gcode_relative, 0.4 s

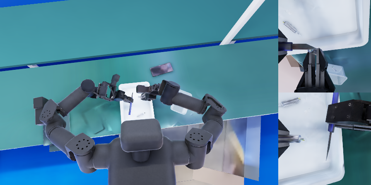R 362 -34 122, 1 48 -88, 100 -2 0, 13. L 330 54 167, -17 -72 -67, -10 -67 74, 15. Camera 23 1 1298, 30 -1 -95, -4 -100 -1

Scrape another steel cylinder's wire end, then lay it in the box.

T1 G91 G1 X-6.4 Y-1.9 Z2.6 A2.1 B-0.2 C-3.4 S0.0
T2 G91 G1 X-1.1 Y-16.3 Z-4.9 A0.0 B0.0 C0.0 S0.0
